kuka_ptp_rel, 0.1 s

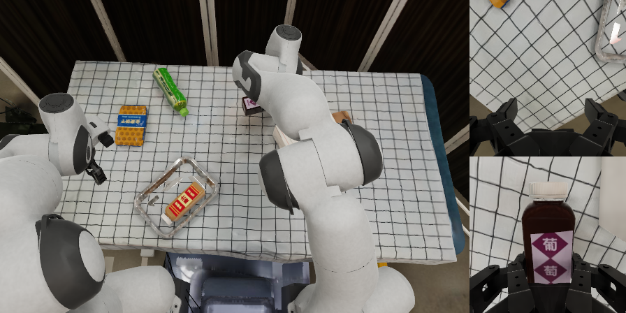R joints 30 39 -19 -95 27 130 23, 657 -67 97, -3 15 -99, -95 -31 -2, 46. L joints 15 -12 10 -153 18 136 6, 344 442 171, -13 14 -98, -64 -77 -2, 85. Camera 5 -9 1133, 39 2 -92, 5 -100 -1

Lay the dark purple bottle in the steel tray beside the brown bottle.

R: PTP_REL {A1 -0.03, A2 -0.04, A3 0.05, A4 0.00, A5 0.03, A6 0.00, A7 -0.04}
R: GRIP(5.7)
L: PTP_REL {A1 0.01, A2 0.04, A3 -0.07, A4 0.02, A5 0.10, A6 -0.08, A7 -0.30}
